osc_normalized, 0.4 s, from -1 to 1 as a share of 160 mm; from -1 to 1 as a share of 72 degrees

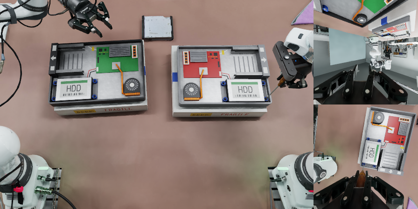R 296 -428 241, -3 4 -100, 98 21 -2, 24. L 455 203 328, -71 -70 -4, 71 -71 -1, 40. Camera -95 19 1042, 35 0 -94, 0 -100 0

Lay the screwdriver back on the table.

[0.000, -0.013, 0.005, -0.008, 0.002, 0.272, 1.00, 0.000, 0.000, 0.000, 0.000, 0.000, 0.000, 0.10]
